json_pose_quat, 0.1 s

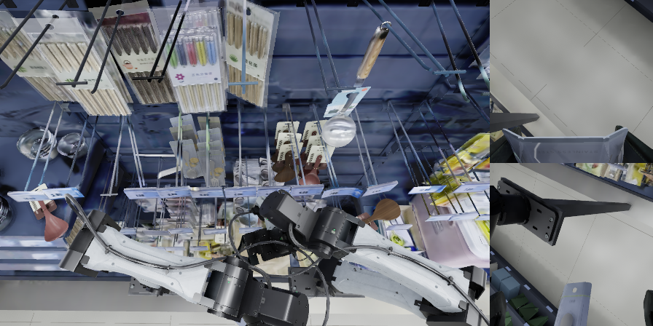R 50 -23 1010, -5 58 -81, 34 -76 -56, 93. L -148 -75 1031, -48 -39 -79, -69 73 5, 62. Camera -102 -6 1707, 49 1 -87, 1 -100 -1
{"right": {"position": [0.050, -0.023, 1.010], "rotation": [0.304, -0.937, -0.170, -0.028], "gripper": 0.093}, "left": {"position": [-0.148, -0.075, 1.031], "rotation": [0.312, 0.358, -0.875, 0.097], "gripper": 0.062}}

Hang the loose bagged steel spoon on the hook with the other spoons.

{"right": {"position": [0.039, -0.033, 0.988], "rotation": [0.203, -0.967, -0.155, 0.003]}, "left": {"position": [-0.144, -0.075, 0.992], "rotation": [0.224, 0.301, -0.925, 0.063], "gripper": 0.058}}
